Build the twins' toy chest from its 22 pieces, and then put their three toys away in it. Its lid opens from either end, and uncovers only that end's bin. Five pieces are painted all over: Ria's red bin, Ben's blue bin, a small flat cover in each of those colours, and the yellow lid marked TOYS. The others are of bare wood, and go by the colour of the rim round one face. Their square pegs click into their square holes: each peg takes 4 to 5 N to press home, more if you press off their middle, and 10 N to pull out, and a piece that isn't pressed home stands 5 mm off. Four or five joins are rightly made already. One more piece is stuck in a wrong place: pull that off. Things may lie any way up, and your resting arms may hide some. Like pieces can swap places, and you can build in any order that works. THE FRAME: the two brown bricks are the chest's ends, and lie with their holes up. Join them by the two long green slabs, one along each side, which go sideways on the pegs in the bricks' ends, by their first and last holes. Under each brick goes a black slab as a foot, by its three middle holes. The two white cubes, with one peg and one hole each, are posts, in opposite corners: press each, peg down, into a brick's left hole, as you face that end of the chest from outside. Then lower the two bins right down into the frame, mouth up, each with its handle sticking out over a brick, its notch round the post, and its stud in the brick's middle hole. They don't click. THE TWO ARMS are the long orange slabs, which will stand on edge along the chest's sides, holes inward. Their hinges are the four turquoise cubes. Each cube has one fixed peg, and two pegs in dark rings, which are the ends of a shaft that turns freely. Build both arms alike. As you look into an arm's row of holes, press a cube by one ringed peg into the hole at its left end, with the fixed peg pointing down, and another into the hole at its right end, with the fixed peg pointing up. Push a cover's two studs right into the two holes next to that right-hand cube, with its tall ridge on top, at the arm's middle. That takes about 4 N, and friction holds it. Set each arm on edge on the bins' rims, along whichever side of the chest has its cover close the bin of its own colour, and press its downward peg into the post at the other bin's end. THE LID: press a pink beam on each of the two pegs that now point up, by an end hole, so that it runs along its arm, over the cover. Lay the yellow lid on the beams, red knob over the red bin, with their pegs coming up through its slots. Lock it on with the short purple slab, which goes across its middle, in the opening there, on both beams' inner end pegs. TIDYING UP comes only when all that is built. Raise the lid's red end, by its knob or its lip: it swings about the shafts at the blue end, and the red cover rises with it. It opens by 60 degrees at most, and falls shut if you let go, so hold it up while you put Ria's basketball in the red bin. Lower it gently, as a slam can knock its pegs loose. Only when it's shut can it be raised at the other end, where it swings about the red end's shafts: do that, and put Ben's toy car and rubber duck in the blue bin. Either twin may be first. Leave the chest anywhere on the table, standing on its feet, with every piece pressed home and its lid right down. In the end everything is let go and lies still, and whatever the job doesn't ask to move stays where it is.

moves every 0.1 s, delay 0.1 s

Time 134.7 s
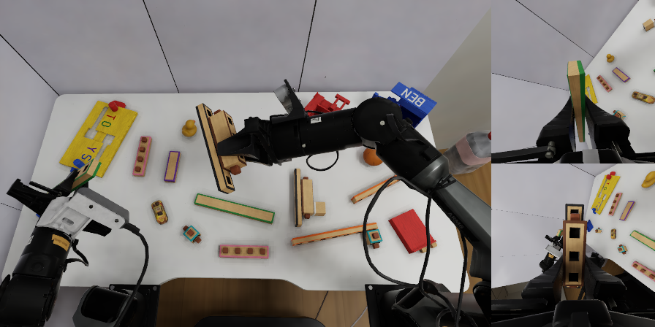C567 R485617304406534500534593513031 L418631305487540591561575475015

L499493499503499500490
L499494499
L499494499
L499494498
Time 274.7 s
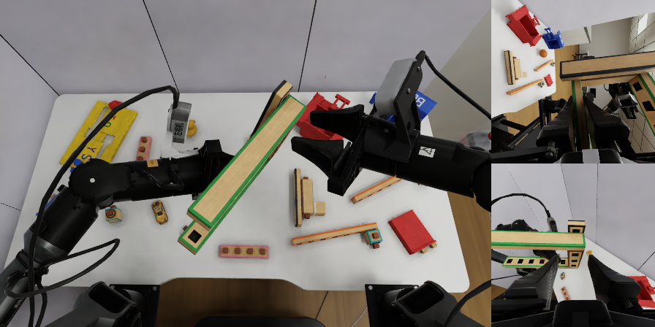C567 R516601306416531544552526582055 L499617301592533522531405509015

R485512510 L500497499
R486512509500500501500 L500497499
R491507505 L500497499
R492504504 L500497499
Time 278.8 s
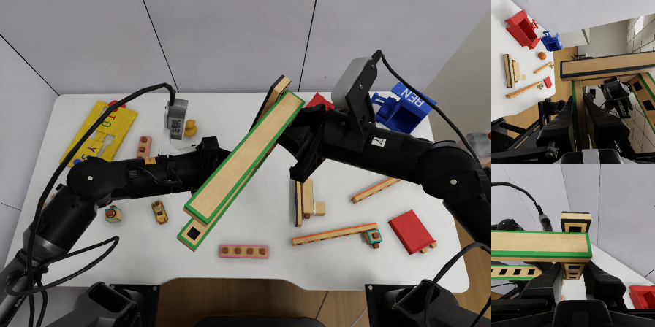C567 R506606313415529544551525582031 L498616302592531523530405507015

R522429510516512518490 L499556489486506514490
R522429510515512518490 L499556488486506514490
R521429510515512518490 L499557488486506514490
R521430510515512518490 L499557488486506514490
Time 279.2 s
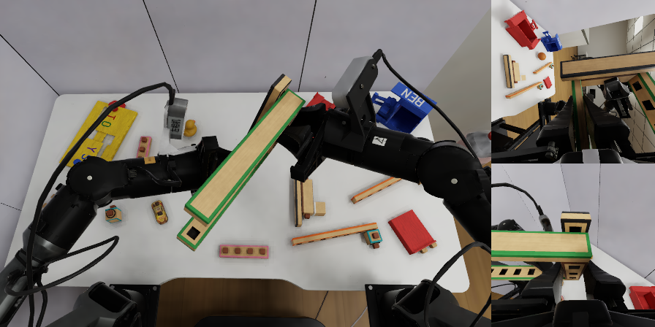C567 R506606313415529544551525582031 L498616302592531524530405507015

R500500500500500500490 L500500500500500500490
hold
R502492501 L501510500498501502490
R502491501502501502490 L501512501497501503490
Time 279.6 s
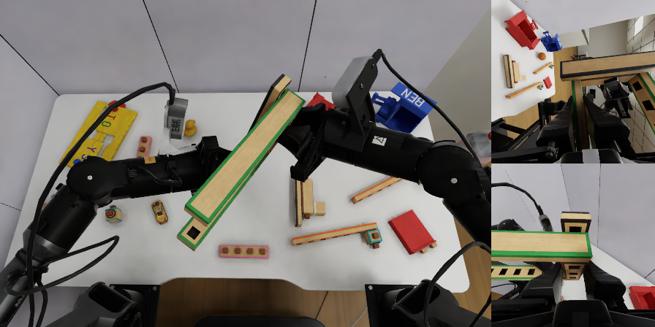C567 R506606313415529544551525582031 L498616302592531524530405507015

R503497501500502503490 L502517500496501503490
R505502501499503503490 L503521498494502504490
R507512500496504504490 L504529496492503505490
R509519499494504505490 L505535494490504505490
R510526499492505506490 L506541493488504506490
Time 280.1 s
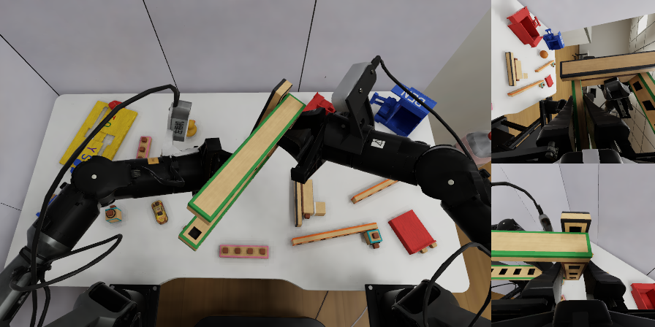C567 R506610313415530544552529581031 L499620302592533521532406509015

R511529499492505506490 L507543493487504506490
R511531498491505506490 L507544492487504506490
R512531498491505506490 L507544492486505506490
R511532498491505506490 L507544492486505506490
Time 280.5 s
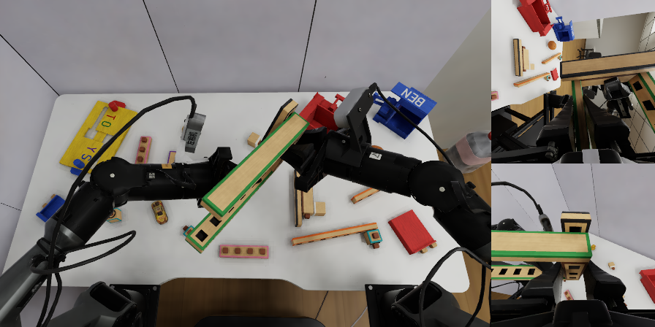C567 R509622311415532543553540575031 L501630300591539514536409519015

R511532498491505506490 L507544491486505506490
R511532498491505506490 L506544491487505506490
R510529498492505506490 L506541491487505506490
R508519498494504505490 L504533492490504505490
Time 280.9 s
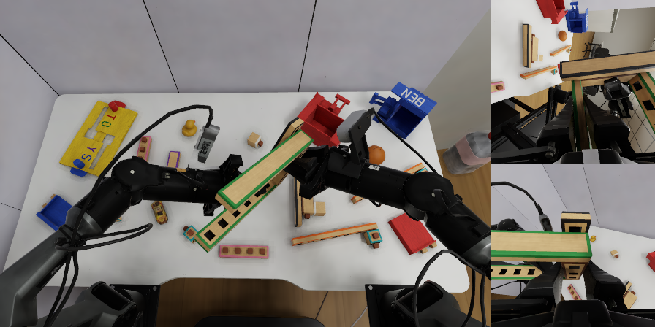C567 R512635310416533543554551567031 L503642298590544504541414529015

R506515498495503504490 L503529492491503504490
R505512499496503504490 L503527492491503504490
R505512499496503504490 L503526492491503504490
R504508499496502504490 L501523493492502503490
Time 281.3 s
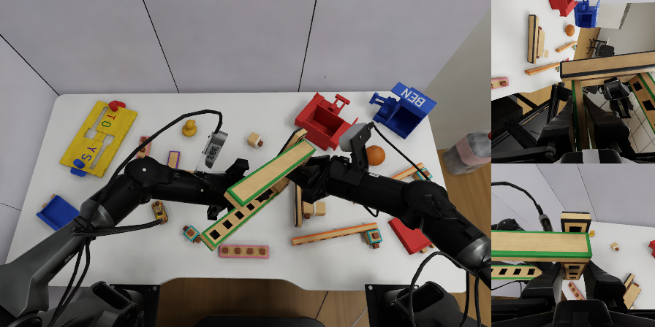C567 R514642309416534543555556562031 L504648297589547499544416533015

R503506500497502503490 L501521493492502503490
R503505501497502503490 L500521492493502503490
R503506500497502503490 L500521492493502504490
R503506501497502503490 L500521492493502504490
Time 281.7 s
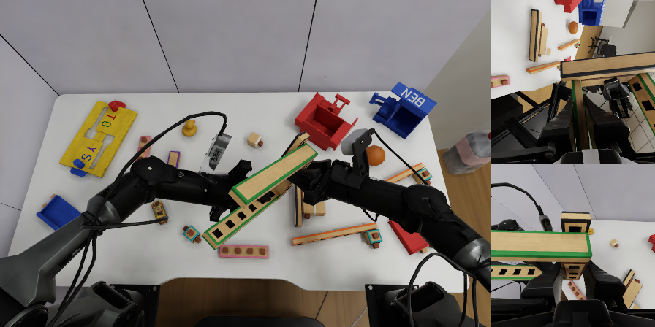C567 R515646309417534544555559559031 L505650297588547497545418535015

R502503501497502502490 L499519493493502503490
R501503501497501502490 L499519493493502503490
R502504501497501503490 L499519492493502503490
R501502501498501502490 L499518492493502503490
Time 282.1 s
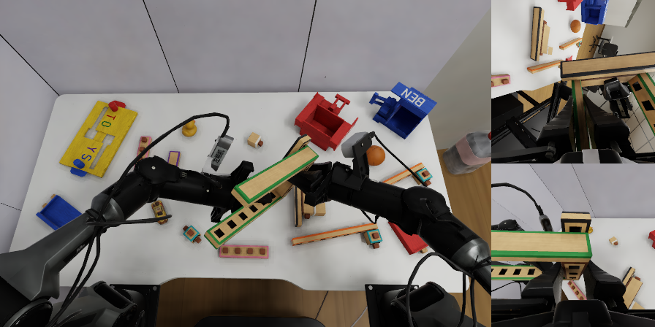C567 R516648309417534544555560558031 L506652296588547495546419536015

R500500501498501502490 L498516492494502503490
R500498501 L498514492495501503490
R500497501 L498514492495501503490
R500497501 L498514493495501503490
R500497501 L498514493495501503490
R500497501 L498513493495501503490
R500497501 L498514492495501503490
R500497501 L498514492495501503490
R500498501 L498514493495501503490
R500498500 L498514493495501503490
R500498500 L498513492495501503490
R500498501 L498513492495501503490
R500498501 L498514493495501503490
R500498500 L498514493495501503490
R500498500 L498514492495501503490
R500498501 L498513492495501503490
R500498501 L498514493495501503490
R500498500 L498514493495501503490
R500498500 L498514492495501503490
R500498501 L498514492495501503490
R500498501 L498514493495501503490
R500498500 L498514493495501503490
R500498500 L497514492495501503490
R500498500 L498514492495501503490
R501493503501502502490 L496518492495502504490
R502489506502502502490 L494522492495502505490
R502485508503503502490 L492526491494502506490
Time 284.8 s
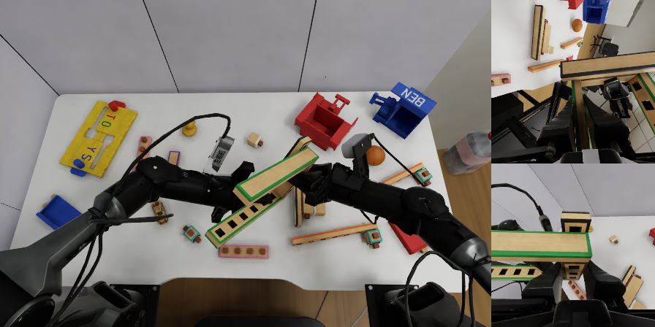C567 R516649309417534544555561557031 L506653296588548494546419537015

R503481511504504503490 L491529490494502507490
R506477515506506503490 L489536486492503509490
R508472517507507504490 L488542483490504511490
R509468520508509505490 L486547480489504512490
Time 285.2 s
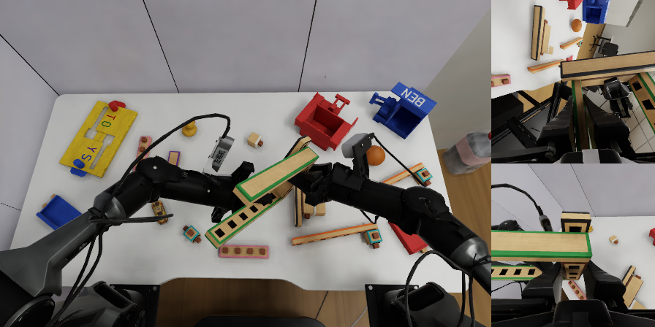C567 R516649309417534544555561557031 L506653297588547495546419537015

R511465522509510505490 L485551478487505513490
R512462524509511505490 L485553477487505514490
R513460526509512506490 L483557474486505515490
R514457528510513505490 L482559472484506518490
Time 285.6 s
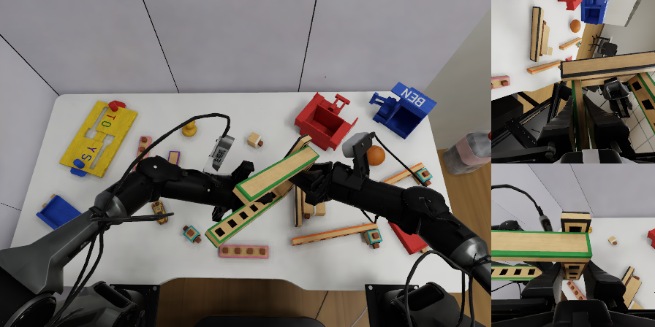C567 R516649309417534544556560557031 L506653297588546495545418536015

R515454530511513504490 L480561470483507520490
R516453531511514504490 L480560469483508520490
R516455530509513506490 L480559469485507517490
R515457528508512509490 L480560470487506515490
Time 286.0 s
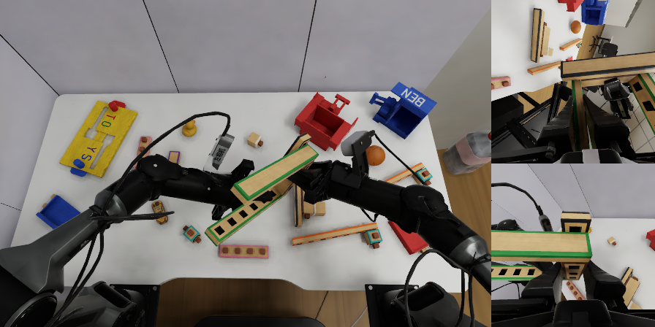C567 R516648310418535545557559558031 L506653298588547495546419536015

R515456526509512511490 L480560470486505514490
R516456523510513511490 L480560470485503514490
R516455522511514509490 L481558468483504517490
R516454523511515507490 L481557466480505519490
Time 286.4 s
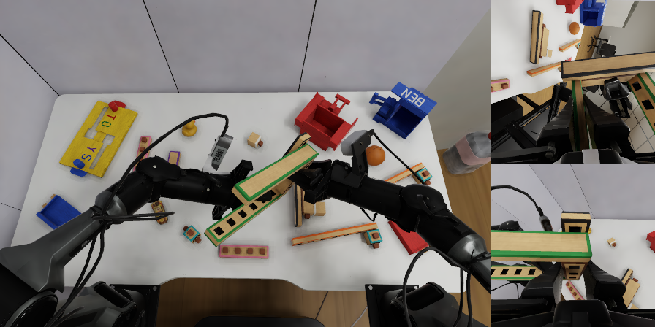C567 R516649310417534545556559559031 L506654298589546496544417535015

R516453525510514507490 L481556468482506519490
R517453526509513508490 L481556468484506518490
R517453526508513508490 L481556468484506517490
R517453526509513508490 L481556468484506517490
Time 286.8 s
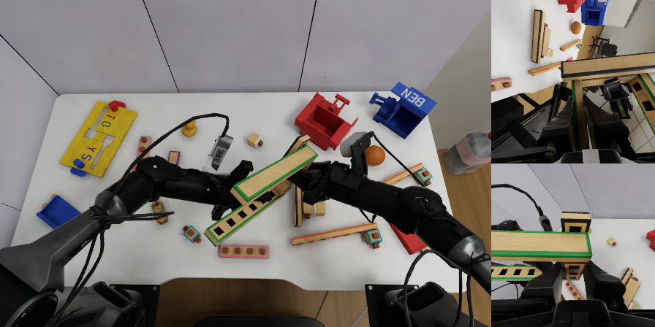C567 R516649310418534545556559558031 L506654298588547496545418536015

R517453526509513508490 L481556468484506517490
R516453526510513508490 L481556468484506517490
R516453526510513508490 L481556468484506517490
R517453526510513507490 L481556468484506517490
R517453526510513507490 L481556468484506517490
R517453526509513508490 L481556468484506517490
R516451525511512507490 L480558465483507517490
R515449524512511507490 L479560461483509518490
R515450524512511507490 L479560462483509518490
R515450525512511507490 L480559462483508518490
R515450524512511507490 L480559462483508518490
R515450524512511507490 L479559462483508518490
R515450525512511507490 L479559462483508518490
R515450525512511507490 L479559462483508518490
R515450524512511507490 L480559462483508518490
R515450524512511507490 L480559462483508518490
R515450525511511507490 L479559462483508518490
R515450524512511507490 L479559462483508518490
R515450524512511507490 L479559462483508518490
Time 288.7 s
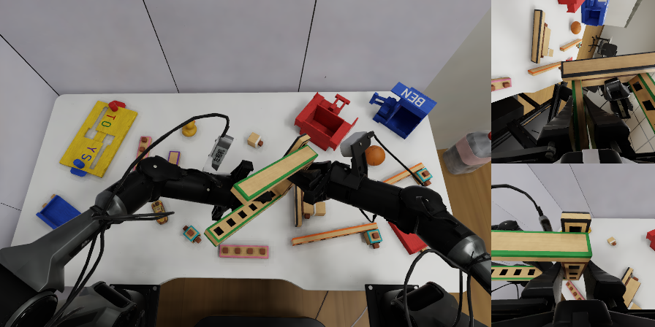C567 R516649310418535545556559558031 L506654298588547496545418536015

R515450525512511507490 L479559462483508518490
R515450525512512507490 L479559462483508518490
R500500500500500500490 L500500500500500500490
hold
R495504493499497500490 L504493502502500498490
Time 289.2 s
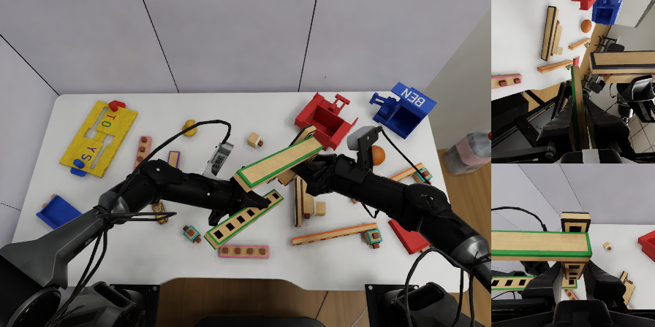C567 R518646314420532551559559555031 L504659296586551493549422538015

R493504491500495499490 L502498499
R493502491501495499490 L500504497
R493502491501495499490 L499506497
R493502491501495499490 L499506496
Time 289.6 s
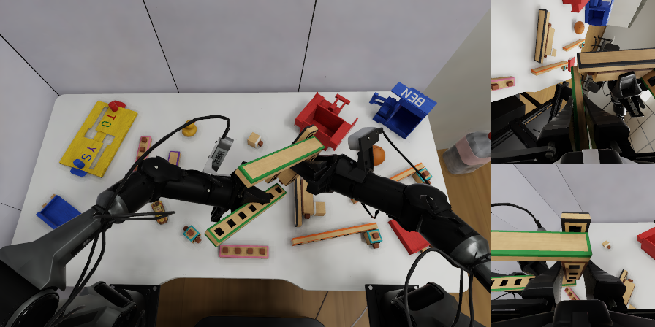C567 R518647314421533551560560553031 L505656298587548495547420537015

R493502491501495499490 L492519492500502503490
R493501492501495499490 L485532488501503505490
R494501493501496499490 L485532488500503505490
R496500495501497499490 L481537490502504510490
R497500496501497499490 L478541492505506514490
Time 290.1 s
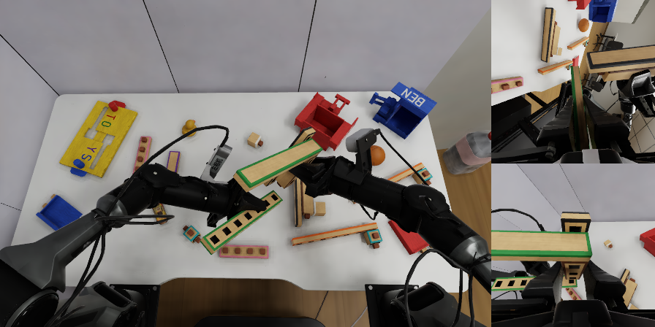C567 R517647313420533550559560554031 L503661295586551493550420533015

R498500497 L479539492505506514490
R498500497 L474542493506506517490
R498500497 L470544494507506519490
R498499498 L472539495505505517490
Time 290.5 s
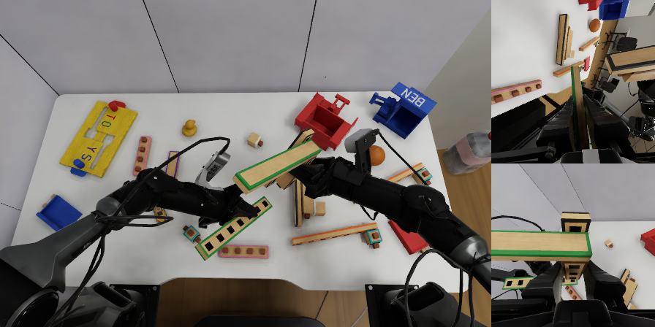C567 R517647313420533549558560555031 L497670294579561493561424524015

R498500498 L469538497506505517490
R498500498 L465538499507505518490
R498500498 L468534499506504516490
R498499498 L464533502507503517490
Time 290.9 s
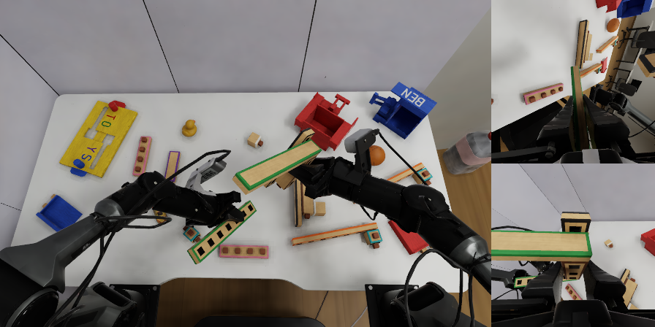C567 R517647313419533549558560555031 L489679294567574495574434514015

R498499498 L461533504508503517490
R499499498 L463530504507502516490
R499499498 L460528506508501517490
R499499498 L458527509509499517490
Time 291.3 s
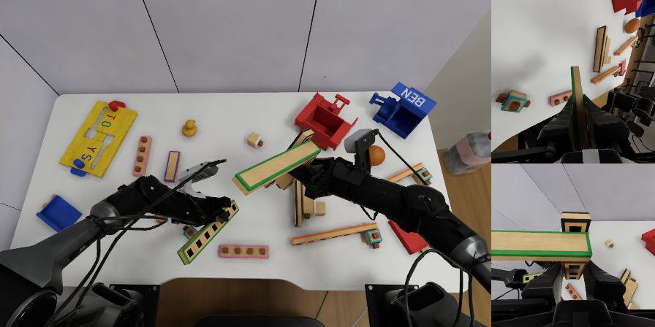C567 R517647312419533548558560556031 L479686297555583501583445507015

R499499498 L459525509508498516490
L457523512508497516490
L456520513508496516490
L457518512508495515490
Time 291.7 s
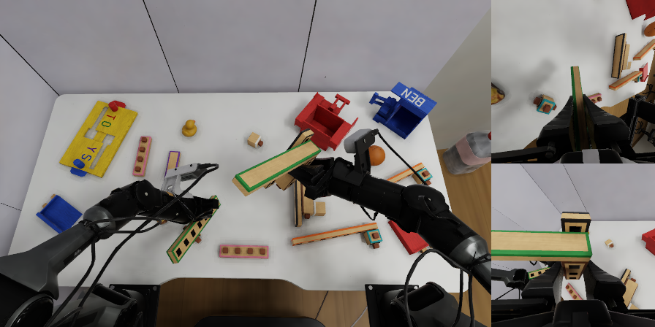C567 R517648312419534548558559556031 L467691301542590511590457502015

L456516513509494514490
L455514514510493513490
L457512514509493513490
L456510514509493512490
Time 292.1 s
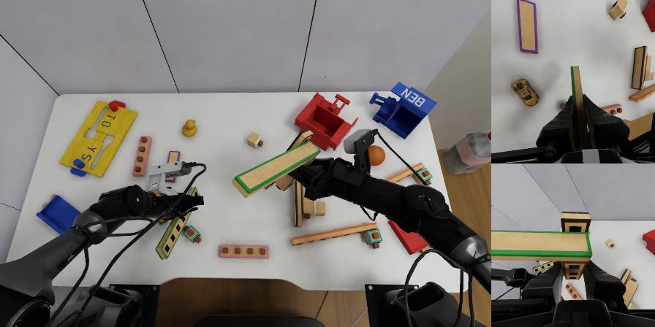C567 R517648312419534548558559556031 L454693307529593524595469504015

L455508515510492512490
L457507513510492511490
L458504513510492510490
L456502513511492510490
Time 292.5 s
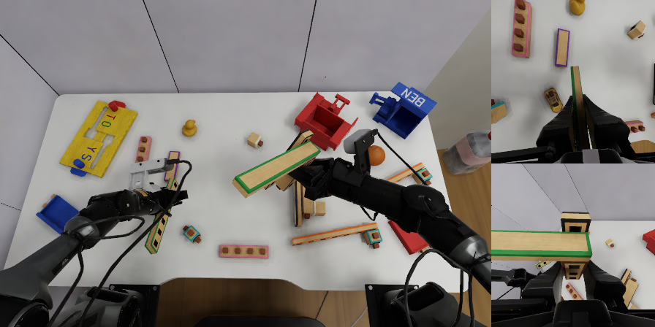C567 R517648312419534548558559556031 L441693313516591538597479510015

L459502512510492510490
L459500511511492509490
L457499510511492509490
L459498509511493509490
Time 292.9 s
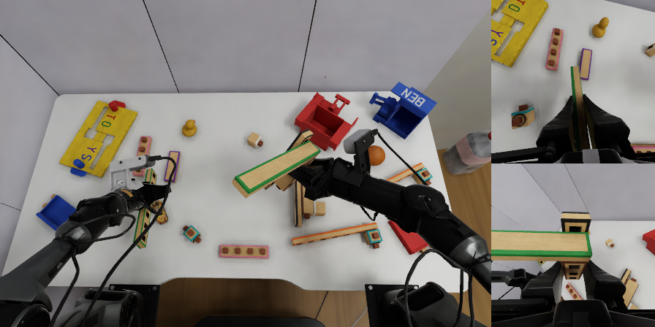C567 R517648312419534548558559556031 L428691319503587550597486518015

L458498508511494509490
L458497507511495510490
L456496507511495510490
L471499503507498507490
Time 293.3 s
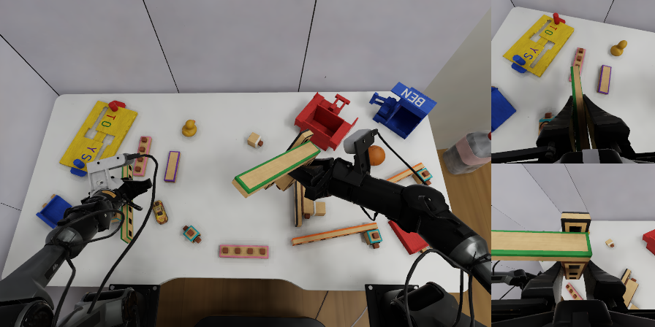C567 R517648312419534548558559556031 L413688323490579561596492526015

L471502501506499506490
L467505499506500507490
L461505499507500508490
L476506498504501505490
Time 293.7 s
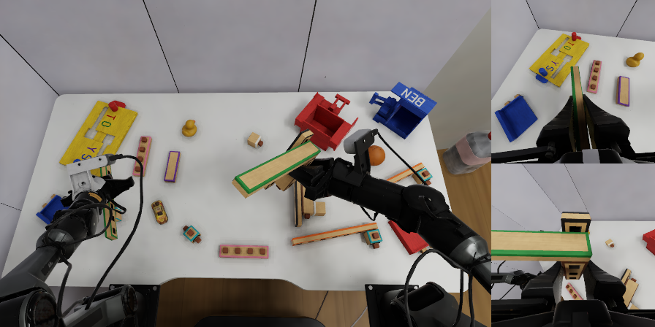C567 R517647312419534548558559556031 L400686324479570568596499529015

L477512495503504504490
L473518492502507505490
L477519491501508504490
L484525487499512502490
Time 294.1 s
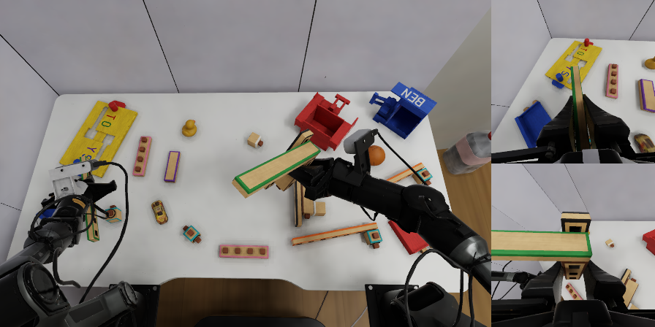C567 R517647312419534548558559556031 L388686324475565572596506529015

L487532483498515500490
L494529485498514499490
L504528486499516497490
L507526487500515496490
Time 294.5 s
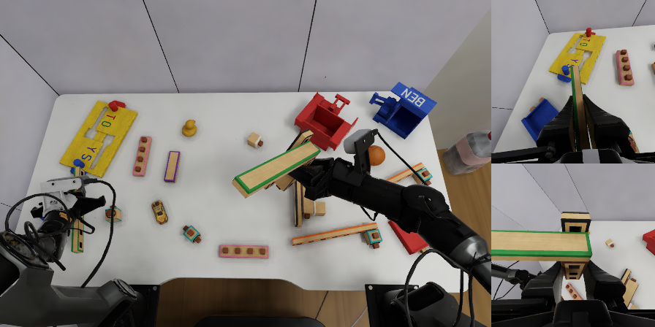C567 R517647312419534548558559556031 L382694319481565574598508518015

L508526486500515496490
L510522489500513496490
L511519493500510496490
L512517495500507496490
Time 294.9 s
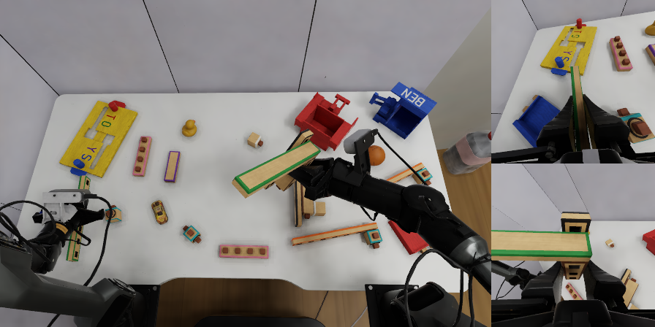C567 R517647312419534548558559556031 L381700315491565575600507505015

L511515497500505496490
L511514497500504496490
L510513497501503496490
L510513497501502496490
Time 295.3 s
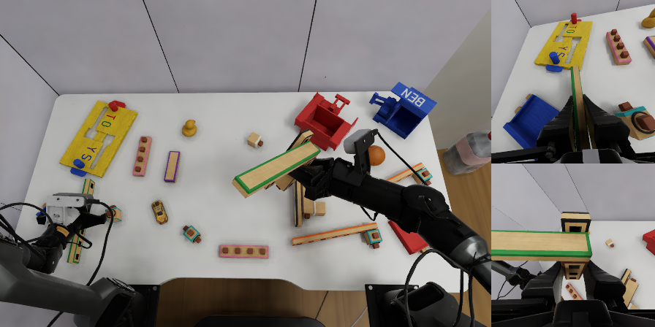C567 R517647312419534548558559556031 L382704315495566575600506501015

L509512497501502496490
L509510498501502496490
L509507498501501496490
L509504499501501496490
